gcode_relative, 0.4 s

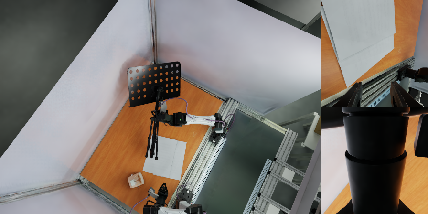R 495 -136 289, 79 -8 -61, -51 -62 -59, 17. L 185 265 159, 25 -77 -59, 6 -60 80, 30. Camera 284 131 1734, 13 -21 -97, -86 -51 0

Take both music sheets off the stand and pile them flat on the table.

T1 G91 G1 X2.2 Y1.4 Z-33.7 A7.5 B8.4 C-8.6 S0.0
T2 G91 G1 X-0.3 Y0.0 Z0.0 A0.0 B-0.2 C0.0 S30.5
